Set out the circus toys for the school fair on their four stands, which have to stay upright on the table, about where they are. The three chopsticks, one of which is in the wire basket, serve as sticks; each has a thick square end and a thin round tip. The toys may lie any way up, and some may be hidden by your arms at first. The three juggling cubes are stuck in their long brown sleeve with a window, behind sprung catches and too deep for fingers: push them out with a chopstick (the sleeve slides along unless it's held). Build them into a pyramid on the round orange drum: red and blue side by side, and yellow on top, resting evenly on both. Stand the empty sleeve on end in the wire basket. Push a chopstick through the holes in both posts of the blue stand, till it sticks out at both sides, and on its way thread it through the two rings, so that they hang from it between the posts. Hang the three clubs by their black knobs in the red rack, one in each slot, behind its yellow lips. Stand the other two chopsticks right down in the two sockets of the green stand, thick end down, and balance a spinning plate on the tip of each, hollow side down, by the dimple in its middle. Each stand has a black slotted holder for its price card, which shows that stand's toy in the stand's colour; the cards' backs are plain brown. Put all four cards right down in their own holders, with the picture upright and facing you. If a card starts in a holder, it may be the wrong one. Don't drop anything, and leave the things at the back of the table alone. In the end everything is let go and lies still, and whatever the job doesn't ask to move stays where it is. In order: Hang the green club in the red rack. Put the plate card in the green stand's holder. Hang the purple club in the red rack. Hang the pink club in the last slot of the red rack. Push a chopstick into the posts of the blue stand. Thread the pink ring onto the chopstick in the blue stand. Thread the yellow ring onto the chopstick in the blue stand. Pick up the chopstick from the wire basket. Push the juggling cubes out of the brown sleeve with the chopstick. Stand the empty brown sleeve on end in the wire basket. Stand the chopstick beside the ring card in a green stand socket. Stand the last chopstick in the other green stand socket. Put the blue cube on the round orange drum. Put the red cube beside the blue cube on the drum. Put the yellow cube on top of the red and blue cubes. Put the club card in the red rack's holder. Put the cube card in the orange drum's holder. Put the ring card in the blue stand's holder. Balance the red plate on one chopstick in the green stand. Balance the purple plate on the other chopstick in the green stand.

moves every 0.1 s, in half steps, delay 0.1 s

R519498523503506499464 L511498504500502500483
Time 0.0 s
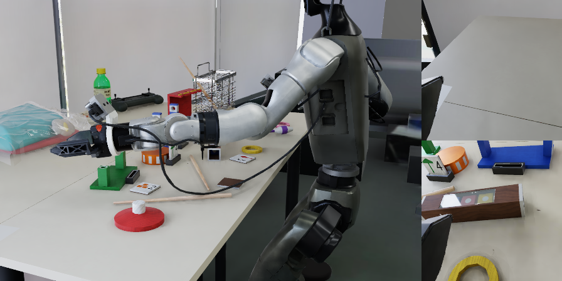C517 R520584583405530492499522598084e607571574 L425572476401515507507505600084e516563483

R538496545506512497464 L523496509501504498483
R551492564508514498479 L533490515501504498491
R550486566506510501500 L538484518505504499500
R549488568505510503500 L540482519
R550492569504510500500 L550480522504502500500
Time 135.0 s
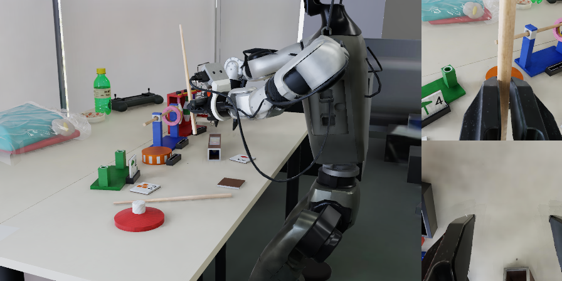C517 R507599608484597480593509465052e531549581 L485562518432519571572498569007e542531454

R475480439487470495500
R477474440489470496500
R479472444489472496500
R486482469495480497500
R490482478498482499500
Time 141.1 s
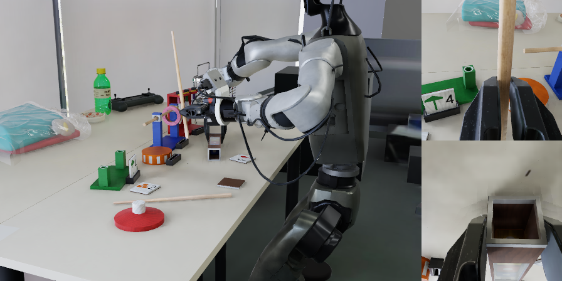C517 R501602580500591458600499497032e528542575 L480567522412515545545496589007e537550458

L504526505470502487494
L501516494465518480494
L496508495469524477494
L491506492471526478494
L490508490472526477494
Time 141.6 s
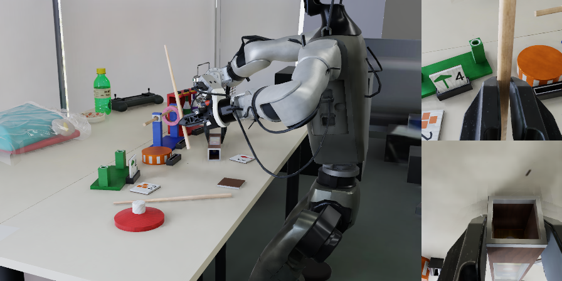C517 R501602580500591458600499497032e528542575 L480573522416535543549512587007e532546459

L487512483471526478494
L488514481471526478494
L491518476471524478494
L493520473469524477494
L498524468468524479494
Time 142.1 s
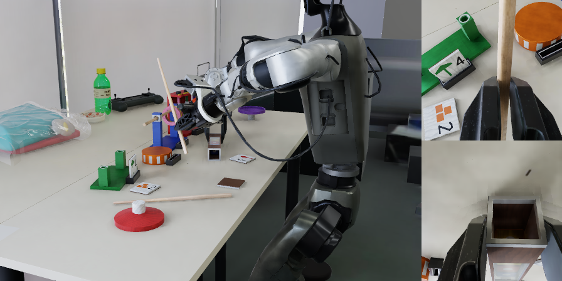C517 R501602580500591458600499497032e528542575 L478576518434558548568520570007e530532459

L502528464466524478494
L511536458464522479494
L513540454464522479494
L522544455465524480494
L523544456465524480494
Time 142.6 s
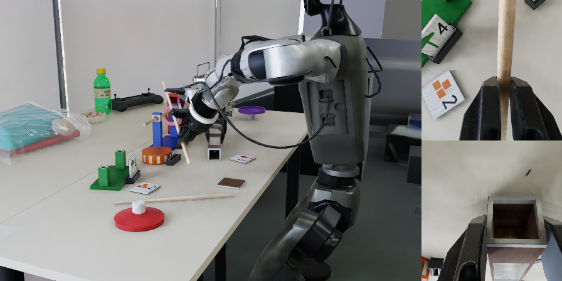C517 R501602580500591458600499497032e528542575 L481582512455578543584521550007e528530460

L528544456464524482494
L531544455464524482494
L536548454463524481494
L536544458466522483494
L523530469477514489494
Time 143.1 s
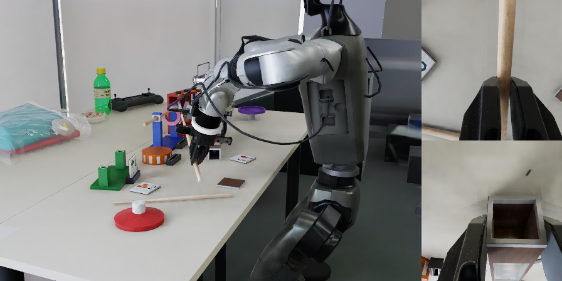C517 R501602580500591458600499497032e528542575 L489593504476593530595516527007e527533461

L518524473477514491494
L518522478480514491494
L518522478480514491494
L512516479483510493494
L509512484484510495494
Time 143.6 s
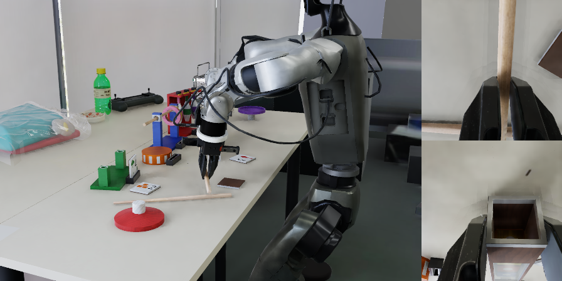C517 R501602580500591458600499497032e528542575 L494598500488598518599510514007e525535462

L508510486484508495494
L507510488485508494494
L506510485485508494494
L503506488490506497494
L502506489489506496494
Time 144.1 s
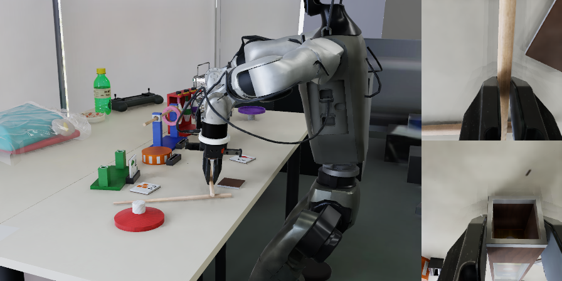C517 R501602580500591458600499497032e528542575 L497601499494599510600505506007e523537463

L503506490487508495494
L504506489483510493494
L503506488483510493494
L499504490487506495494
L496502491491500499494
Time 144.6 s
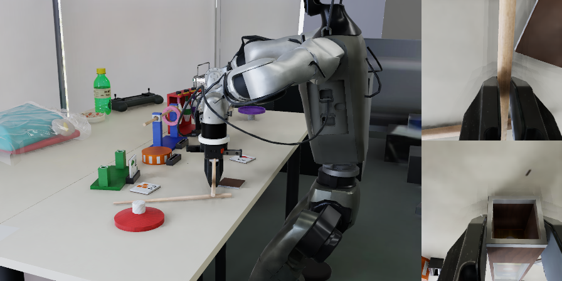C517 R501602580500591458600499497032e528542575 L498602498500600502600500498007e520538465

L495500493
L494500494
L495498497
L494498499
L494498499
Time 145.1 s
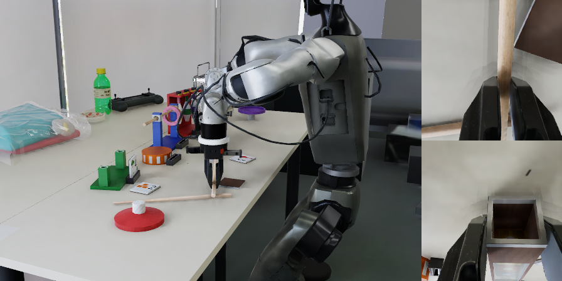C517 R501602580500591458600499497032e528542575 L498602497501600499600499498007e520539466

L496498500
hold
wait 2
L497502512503500499494
L498506527504500500494
L499506537
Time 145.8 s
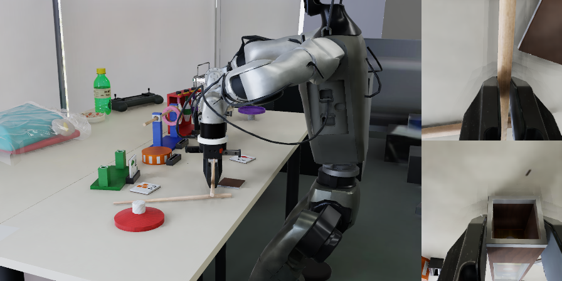C517 R501602580500591458600499497032e528542575 L498602498500600500600500498007e519540466

L503502543
L504502544
L504500541
L503500550
R501500494 L503498559504506500494
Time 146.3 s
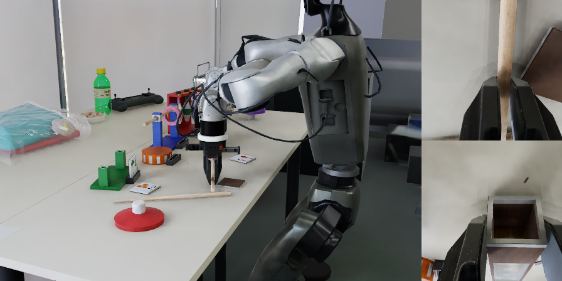C517 R500602582499591459600499495032e528541576 L498603505500600497600500502007e514544472

R502500489 L501496566508508502494
R501500487 L502496573511510502494
R500502479497492501490 L500496576513512501494
R501504475496490500490 L500496583516516500494
R501504466494486499490 L507496587514516499494
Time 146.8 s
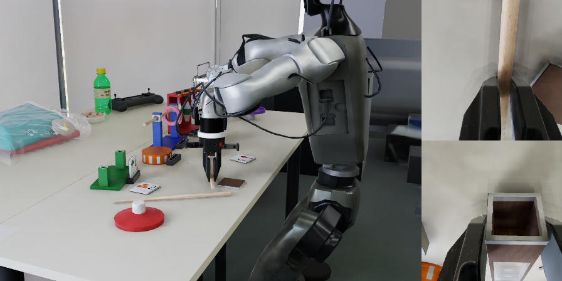C517 R500601586496593463599500489032e528541577 L497603510499600493600501506007e510547479

R501504459491484499490 L500500500500500500493
R500502488 L500500500500500500494
R501500514502508501490 L493496484
R501500510 L495498474
R500500507 L493498480e506492485
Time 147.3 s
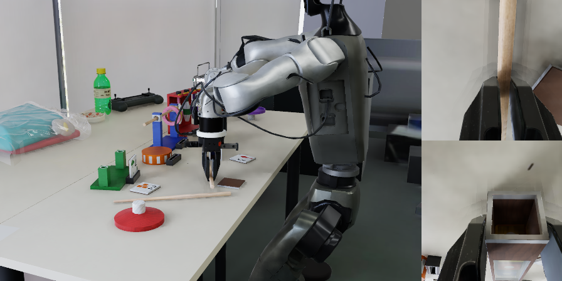C517 R501602579500591458600499498032e528542575 L496603509499600492600502507007e510547479

R500500504 L498498496
L502500504
hold
hold
hold
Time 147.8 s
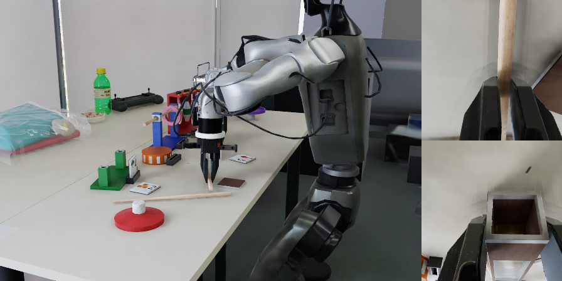C517 R501602580500591458600499498032e528541575 L496603507498600491600503507007e511546478

hold
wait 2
L497498501
L496498500503502499494
L494498499
L495498497503502499494
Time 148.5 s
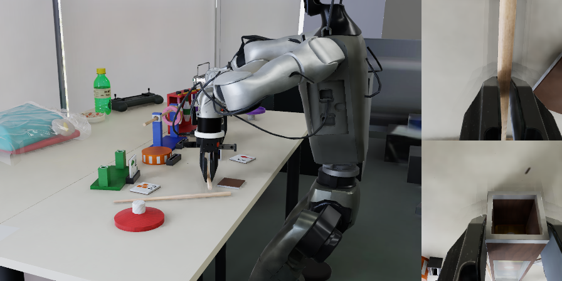C517 R501602580500591458600499497032e528541575 L495603508498600493600503507007e511546477

L495498497504504498494
L495498497
L495500497504504498494
L494502499
L492504498504504498494
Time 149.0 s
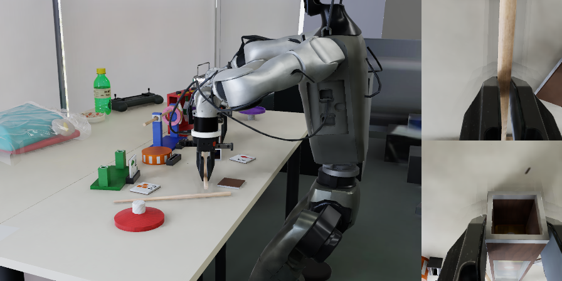C517 R501602580500591458600499497032e528541575 L493602507498600496600502505007e511544476

L492506498504504498494
L489506496504506500494
L489508496504506500494
L494506494e500488496
L498504496e498490499
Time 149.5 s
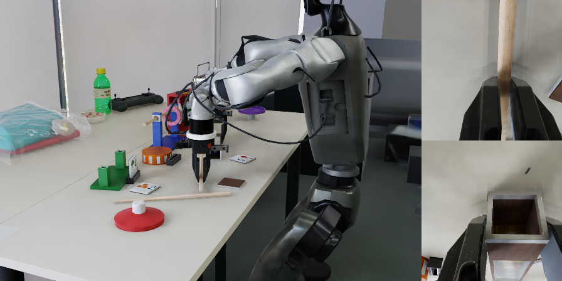C517 R501602580500591458600499497032e528541575 L491602507498600500600502501007e512543474

L504504498
L505506499
L503504499
L503504499
L503502499
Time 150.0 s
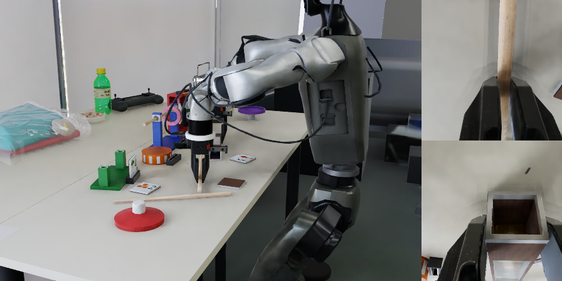C517 R501602580500591458600499497032e528541575 L491603507499600500600501501007e512542474

hold
hold
L503502499500500500514
L503500499500500500507
hold
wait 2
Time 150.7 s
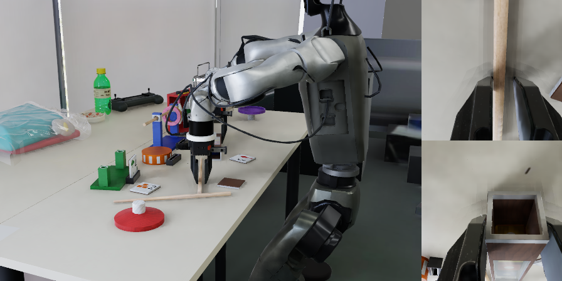C517 R501602580500591458600499497032e527541575 L492603507499600500600501501014e512542474

hold
hold
hold
hold
L498498499516500500510
L498496499531500499510
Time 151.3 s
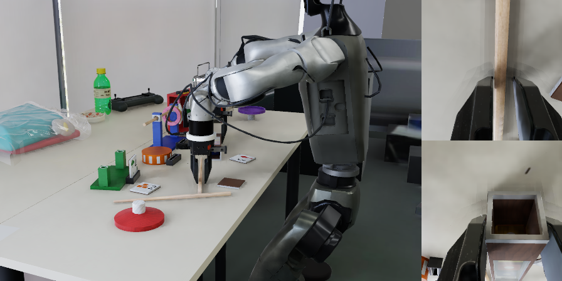C517 R501602580499591458600499497032e527541575 L491603506499600501600501501016e513541473

L498492503541502501506
L496488514547504502500
L495490516547504502500
L493490517549502503500
L492492514549502503500
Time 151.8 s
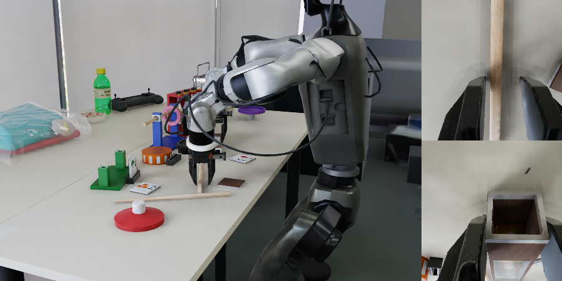C517 R501602580499591458600499497032e527541575 L492603504500596528600499502024e521538464

L493492512549502503500
L492492509547502502500
L494490506547500502500
L494492503546500501500
L494492503547500502500
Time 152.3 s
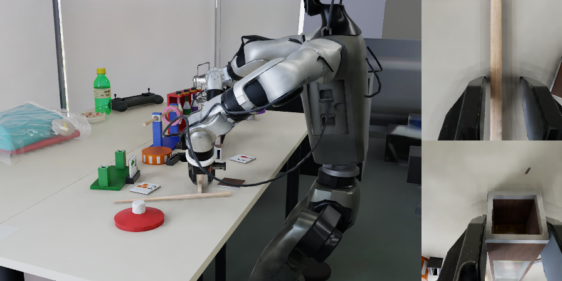C517 R501602580499591458600499497032e527541575 L492603505501581559600499501024e526539461

L493498500538500502500
L495504497531498502500
L496506495517498503500
L500508493506498501500
L502506492
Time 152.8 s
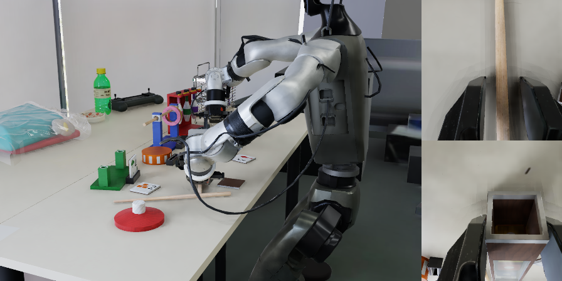C517 R501602580499591458600499497032e527541575 L491603506500564577600500500024e527546461

L504506493
L504506493
L504506493
L504506493
L503506495
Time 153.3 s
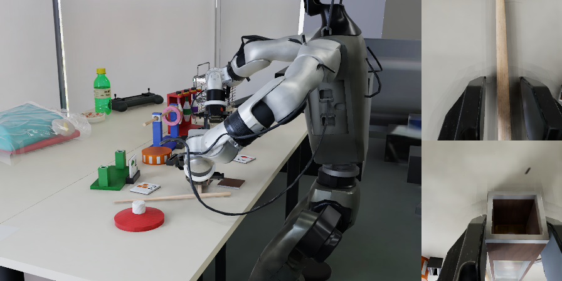C517 R501602580499591458600499497032e527541575 L491603506500563577600501500024e527547461

L503506495
L502506497
L504504498
L504504498
L504504498
L504504498
L503504499
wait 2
L503502499499500497476
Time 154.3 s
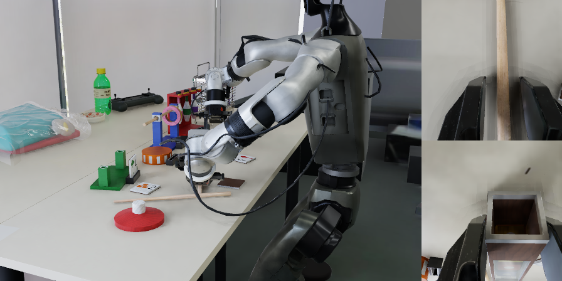C517 R501602580499591458600499497032e527541575 L491603506499563578600501501024e528547461

L501502498499500497476
L500502500500500500490
L503502499500500500494
L501502498500500500494
L503502499498500499494
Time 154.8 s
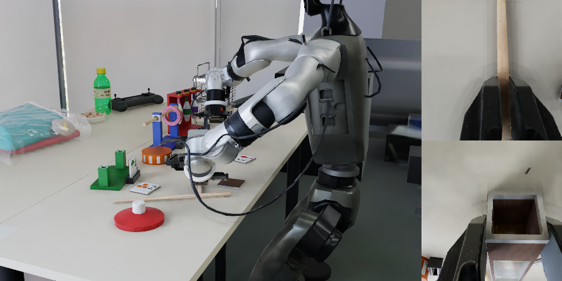C517 R501602580499591458600499497032e527541575 L491603506499563578600500501007e527546461

L499492497498502499494
L496484495497504498494
L492472493497506498494
L486462496499506502494
L489466491501506505494
